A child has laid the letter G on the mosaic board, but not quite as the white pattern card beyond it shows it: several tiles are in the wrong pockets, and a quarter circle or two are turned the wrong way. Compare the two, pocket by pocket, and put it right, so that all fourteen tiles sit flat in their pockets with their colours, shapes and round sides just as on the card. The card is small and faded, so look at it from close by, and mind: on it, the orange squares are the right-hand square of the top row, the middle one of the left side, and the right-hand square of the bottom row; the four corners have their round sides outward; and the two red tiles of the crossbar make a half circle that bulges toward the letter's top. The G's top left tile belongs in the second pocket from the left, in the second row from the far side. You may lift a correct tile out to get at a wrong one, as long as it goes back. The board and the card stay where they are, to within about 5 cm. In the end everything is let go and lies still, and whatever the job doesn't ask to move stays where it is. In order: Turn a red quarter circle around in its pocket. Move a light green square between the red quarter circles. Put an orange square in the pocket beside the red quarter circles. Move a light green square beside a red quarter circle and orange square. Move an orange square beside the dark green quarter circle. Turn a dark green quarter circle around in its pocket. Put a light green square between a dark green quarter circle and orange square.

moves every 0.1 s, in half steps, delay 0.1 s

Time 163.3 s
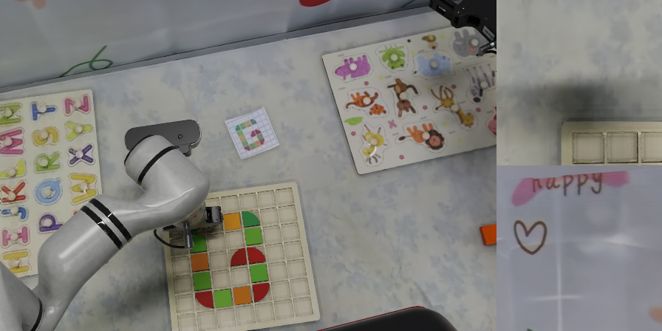C574 R569686372454524585588502547064e596677252 L480743296503600501599497514030e443653257

hold
L498502500498500502495
L496502499498500500495
L498502500500500502495
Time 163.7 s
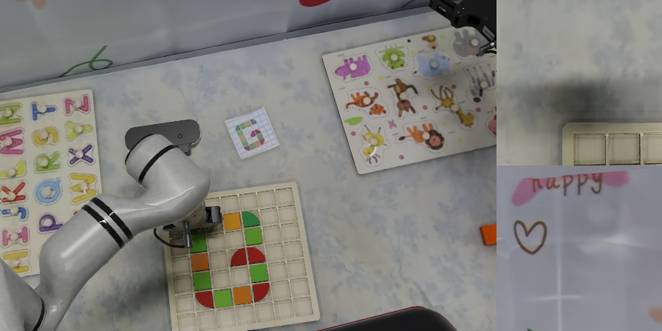C574 R569686372454524585588502547064e596677252 L480743296502600501599497513029e443653257

L500502500499498504495
L500502500499500504495
hold
hold
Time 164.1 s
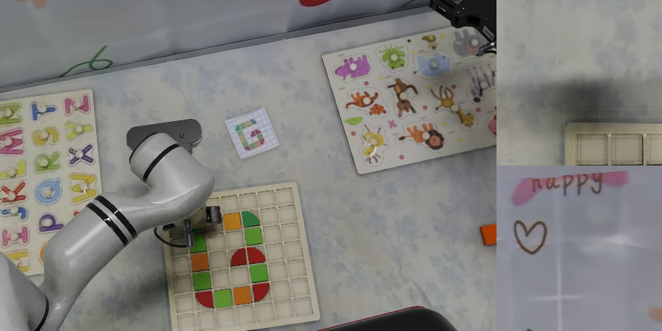C574 R569686372454524585588502547064e596677252 L480743296501600500599499514023e444652257

hold
L502494498
L502486498
L500478500
L497472504
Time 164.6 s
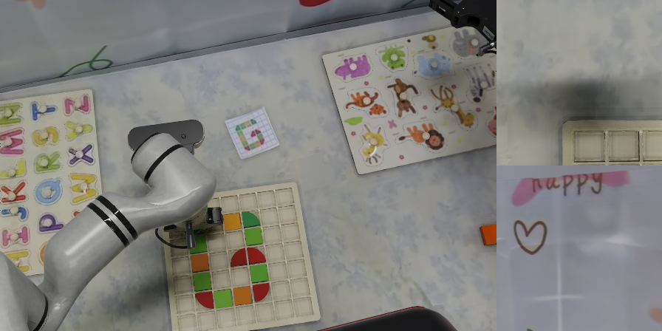C574 R569686372454524585588502547064e596677252 L480742295500600500599500513023e444652258

L499482504500544500500
L499492504502586500500
L499498504502596500500
L497498504500596500500
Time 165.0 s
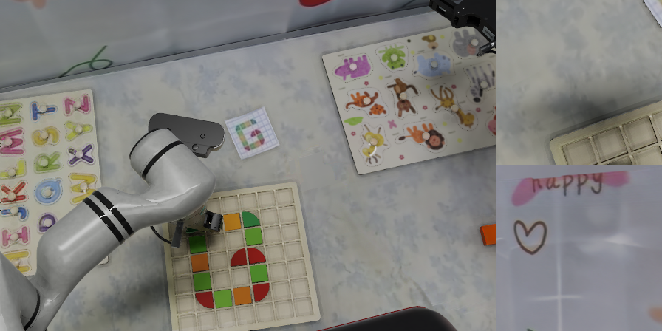C574 R569686372454524585588502547064e596677252 L480739295500600500596500471023e443649259

L499496504500596500500
L497496504502596500500
L499498504502596500500e498494502
L499498504500596500500e500496502
